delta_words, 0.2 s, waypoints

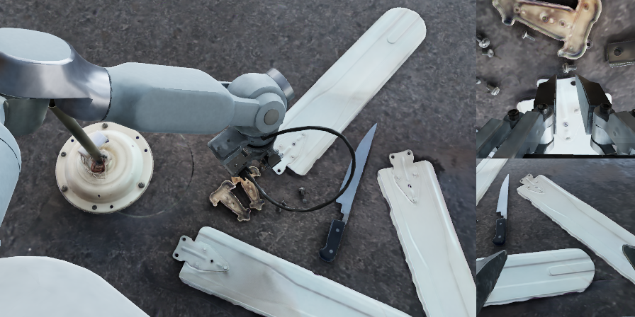R 256 964 31, 36 60 72, 89 3 -46, 101. L 50 1132 413, 9 100 3, -63 3 78, 17. Camera 1172, 0 94 35, 100 0 0

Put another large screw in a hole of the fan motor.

L down 4 away 4 tipaway 1 cw 3 tipleft 1 close 1
